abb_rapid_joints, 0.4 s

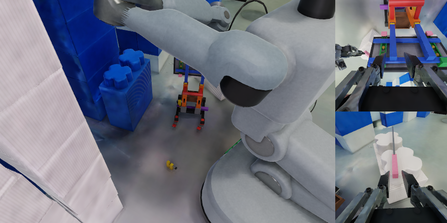R joints -13 22 -93 118 65 46 79, 350 -382 245, 79 -37 -50, -42 -91 0, 26. L joints -42 -72 83 -119 41 -22 50, 362 -118 409, 30 -35 -89, 77 64 1, 37. Camera -143 566 1000, 50 -44 -75, -66 -75 0
T_ROB_R: MoveAbsJ [-13.2,22.3,-93.1,118.5,65.4,45.9,79.4], vmax, fine, tool0;
T_ROB_R: g_MoveTo 25.6;
T_ROB_L: MoveAbsJ [-41.9,-72.2,82.9,-118.9,41.2,-22.1,49.6], vmax, fine, tool0;
T_ROB_L: g_MoveTo 37.2;

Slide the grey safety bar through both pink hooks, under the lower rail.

T_ROB_R: MoveAbsJ [-13.1,23.2,-92.5,117.3,66.8,46.1,79.3], vmax, fine, tool0;
T_ROB_R: g_MoveTo 26.0;
T_ROB_L: MoveAbsJ [-40.4,-72.5,82.9,-118.2,42.3,-22.0,49.7], vmax, fine, tool0;
T_ROB_L: g_MoveTo 38.5;
